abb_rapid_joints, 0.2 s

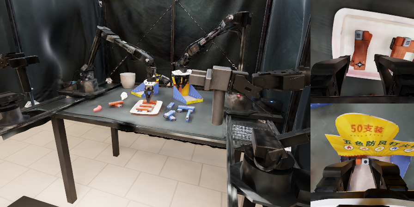R joints -23 1 33 -12 36 29, 170 -130 75, 24 24 -94, 72 -69 0, 25. L joints -4 30 -3 1 62 -25, -39 11 34, 0 0 -100, -94 -33 0, 45. Camera -979 -378 350, 89 33 -32, 35 -94 0
T_ROB_R: MoveAbsJ [-23.0,1.2,33.4,-11.9,35.8,29.3], vmax, fine, tool0;
T_ROB_R: g_MoveTo 24.5;
T_ROB_L: MoveAbsJ [-3.9,30.0,-2.6,0.5,62.3,-24.8], vmax, fine, tool0;
T_ROB_L: g_MoveTo 45.0;

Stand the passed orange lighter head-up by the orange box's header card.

T_ROB_R: MoveAbsJ [-23.0,1.2,33.2,-12.0,35.7,29.5], vmax, fine, tool0;
T_ROB_R: g_MoveTo 0.0;
T_ROB_L: MoveAbsJ [-3.8,30.1,-2.5,0.6,62.4,-24.8], vmax, fine, tool0;
T_ROB_L: g_MoveTo 46.1;
